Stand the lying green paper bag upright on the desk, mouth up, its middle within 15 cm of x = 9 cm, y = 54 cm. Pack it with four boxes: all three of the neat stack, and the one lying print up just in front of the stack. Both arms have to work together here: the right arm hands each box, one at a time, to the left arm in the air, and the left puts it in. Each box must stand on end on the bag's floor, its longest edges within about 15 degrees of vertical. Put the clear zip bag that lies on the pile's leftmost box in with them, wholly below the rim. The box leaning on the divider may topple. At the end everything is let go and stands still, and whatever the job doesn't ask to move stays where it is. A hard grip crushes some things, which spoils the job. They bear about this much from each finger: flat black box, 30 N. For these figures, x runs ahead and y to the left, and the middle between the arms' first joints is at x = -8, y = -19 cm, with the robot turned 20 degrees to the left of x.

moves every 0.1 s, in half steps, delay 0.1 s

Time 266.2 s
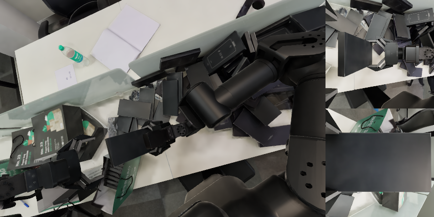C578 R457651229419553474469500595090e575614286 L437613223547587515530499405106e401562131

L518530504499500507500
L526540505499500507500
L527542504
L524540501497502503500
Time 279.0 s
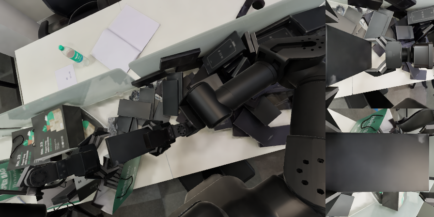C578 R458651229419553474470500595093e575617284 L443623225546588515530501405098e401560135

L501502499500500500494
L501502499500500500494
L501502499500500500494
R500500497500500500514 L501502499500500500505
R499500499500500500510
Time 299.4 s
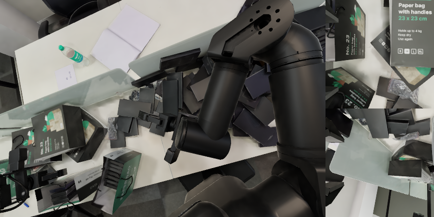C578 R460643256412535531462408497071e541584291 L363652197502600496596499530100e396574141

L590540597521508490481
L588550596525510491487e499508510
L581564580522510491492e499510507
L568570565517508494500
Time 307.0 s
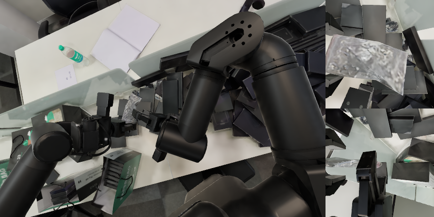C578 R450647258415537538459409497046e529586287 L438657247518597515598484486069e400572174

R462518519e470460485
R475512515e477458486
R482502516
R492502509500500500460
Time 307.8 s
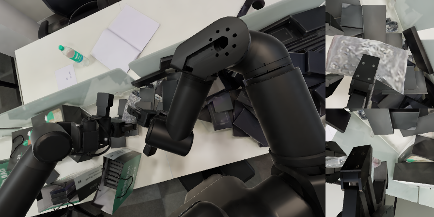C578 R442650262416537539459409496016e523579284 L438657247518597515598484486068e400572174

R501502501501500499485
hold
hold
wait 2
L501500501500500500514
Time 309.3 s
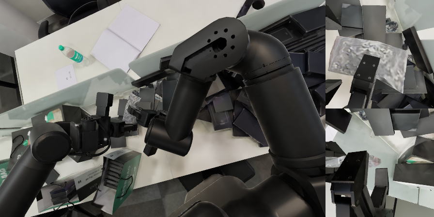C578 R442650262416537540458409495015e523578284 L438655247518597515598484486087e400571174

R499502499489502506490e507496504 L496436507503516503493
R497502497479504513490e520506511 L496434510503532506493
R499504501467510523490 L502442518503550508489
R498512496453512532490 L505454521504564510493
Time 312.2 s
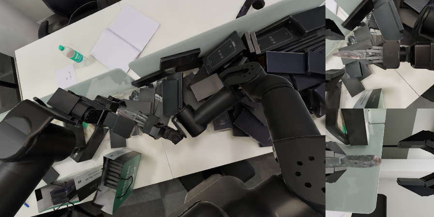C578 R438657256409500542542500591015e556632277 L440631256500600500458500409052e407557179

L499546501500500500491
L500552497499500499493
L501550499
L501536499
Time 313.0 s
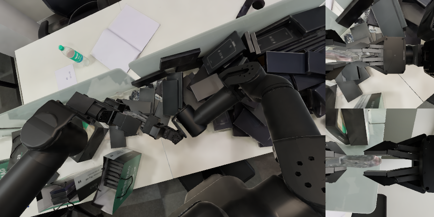C578 R438657256409500542542500591015e556632277 L439644256500600500458500409016e407561182

L501500499500500500485
L501500499500500500485
L501500499500500500485
R501498501500502500525
R501498501500502500525
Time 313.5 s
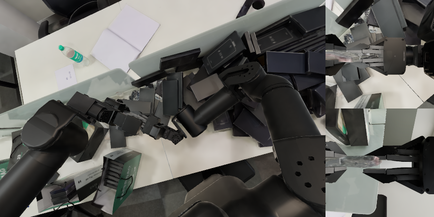C578 R439657256409500542542500591017e556633277 L439644256500600500458500409015e407561182

R499500499500500500519 L500500497500502500487
R498500496500498500505 L500500500500500500488
R500500497 L499498501500500500488
hold
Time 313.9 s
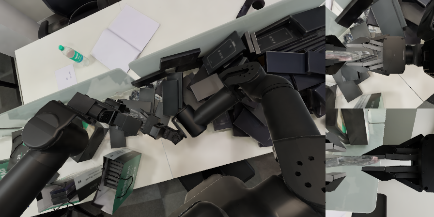C578 R439657256410500543543500590038e556633277 L439644256500600500458500409013e407561182

hold
R503500497500500500528
R506500497500500500528
R524500490500500500531 L490494504
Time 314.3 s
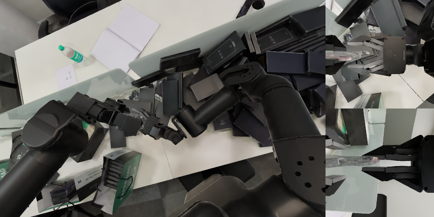C578 R439657256409500542542500591055e557632277 L439644256500600500458500409013e407561182

R539502482500500500517 L482488507
R562502476499500499522 L462476505500496500490
R580500474499500499515 L445466500
R589494482499500499522e579494495 L430464469503488500490
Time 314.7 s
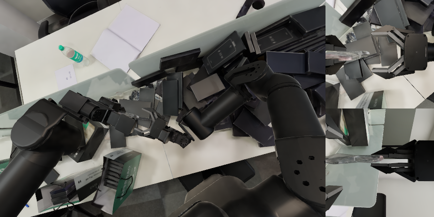C578 R448656252409499542542500591086e563632277 L434641256500600499458499409013e406561179

R590490492499500499515e589488494 L422468439503480500490
R585488501499502499511 L422474406500476500490
R576486504 L424478386500476500490
R555490503 L425480379500474500490
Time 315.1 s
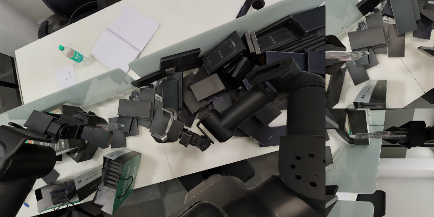C578 R466653251409500543543500591105e578628277 L418634242500600500471500404013e400561161

R535494503 L427480380500474500490
R517496500 L425480381500474500490
R506500500e513500493 L427482383501474499490
L424486386503474500490
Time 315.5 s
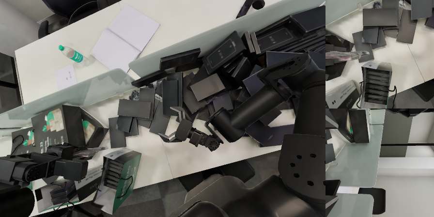C578 R472652252410500543543500590106e585625277 L402630217500600499490499400013e399568133

L420490390503474500490
L414498396501476499490
L406504399503476500490
L403506399503476500490
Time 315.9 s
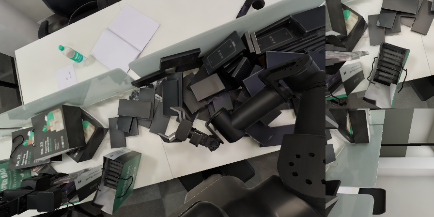C578 R472652252410500543543500590106e586625276 L384629193499600499508499400013e404584113

L400504399504474498490
L406504407503476500490
L415506416501478499490
L441506438499484499490
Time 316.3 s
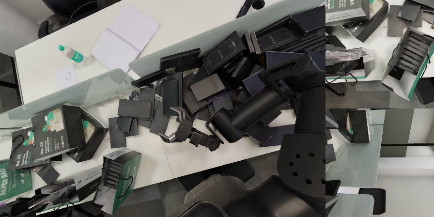C578 R472652252410500543543500590106e586625276 L362630171500600500525500403013e409593105

L464506457499490499490
L484504479
L494504492
hold
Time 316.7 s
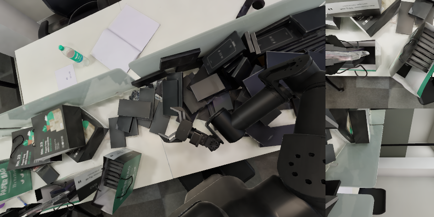C578 R472652252410500543543500590106e586625276 L358630166500600500529500404013e409593104

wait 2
L500510500
L500520500
L501546499
L503568497
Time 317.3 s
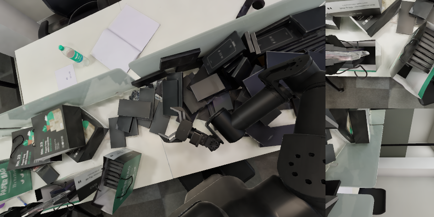C578 R472652252410500543543500590106e586625276 L357633166500600500530500405013e409593104

L507590496
L506602497
L507608496
L506608494
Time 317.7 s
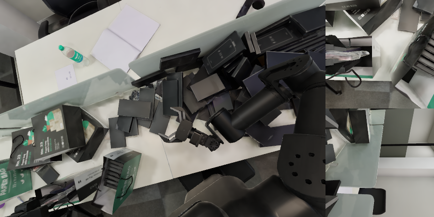C578 R472652252410500543543500590106e586625276 L357651166499600501530501404013e410595103

L504608496
L504608496
L504604493
L504598490
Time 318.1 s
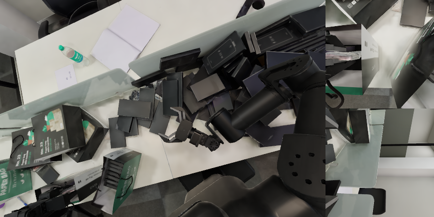C578 R472652252410500543543500590106e586625276 L357673167500600501530501404013e409595105

L503580491
L504568493
L503550494
L504538493
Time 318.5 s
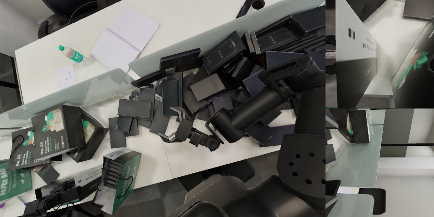C578 R472652252410500543543500590106e586625276 L358688167500600501529501404013e405592111

L501524496
L503516497
L501510499
L501504499
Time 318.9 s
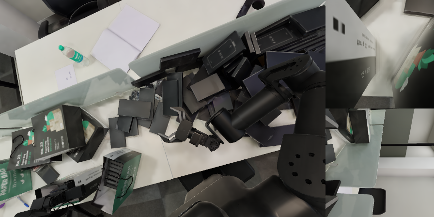C578 R472652252410500543543500590106e586625276 L358692166500600500529500404013e403592113

hold
hold
L500502500500500500514
L500502500500500500509
L500502500500500500506
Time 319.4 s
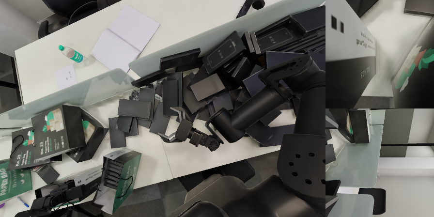C578 R472652252410500543543500590106e586625276 L358693166500600500529500404018e403592113

hold
hold
hold
L500494500500500500507
L500488500500500500507
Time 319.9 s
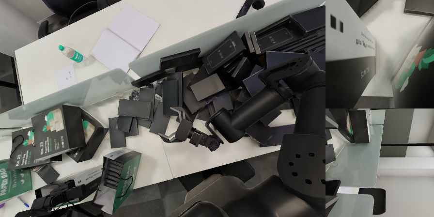C578 R472652252410500543543500590106e586625276 L358693166500600500529499404022e404592113

L500460503501500501505
L500438506
L497410509
L497392509
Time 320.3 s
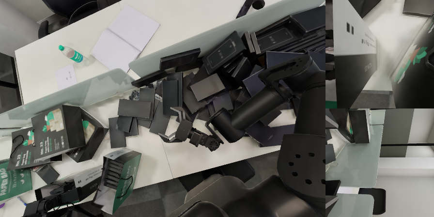C578 R472652252410500543543500590106e586625276 L359682164501600498530497405027e407594108

L495384511506500503533
L495384511506500503533
L490386507504500501540
L489390506504500501540
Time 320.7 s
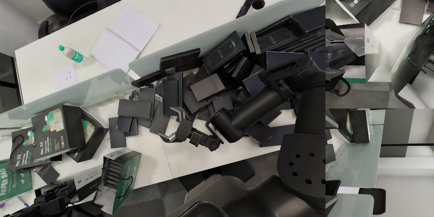C578 R472652252410500543543500590106e586625276 L358662165501600498530498405060e410595103

L486404503503500503540
L486416500503500503526
L489440500503500503512
L492460503
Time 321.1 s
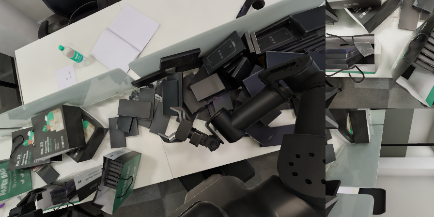C578 R472652252410500543543500590106e586625276 L356644165501600499530499405105e410594103

L497480500
L499490501
L499496501
L499496501
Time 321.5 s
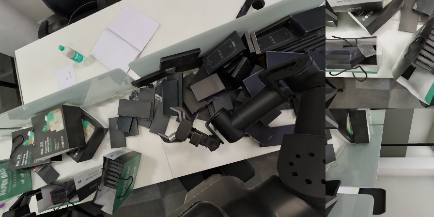C578 R472652252410500543543500590106e586625276 L356641165500600500530500405106e410594104

L499496501
hold
hold
hold
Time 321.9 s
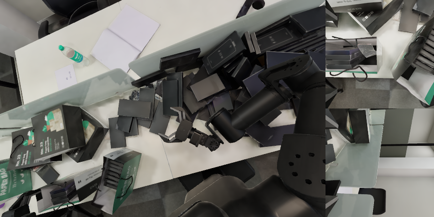C578 R472652252410500543543500590106e586625276 L356640165500600500530500405106e410594104

hold
hold
hold
hold
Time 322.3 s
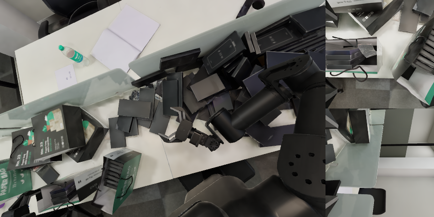C578 R472652252410500543543500590106e586625276 L356640165500600500530500405106e410594104

hold
hold
hold
hold
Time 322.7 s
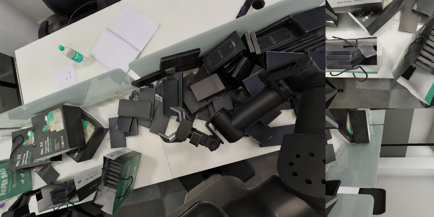C578 R472652252410500543543500590106e586625276 L355640165500600500530500405106e410594104

done
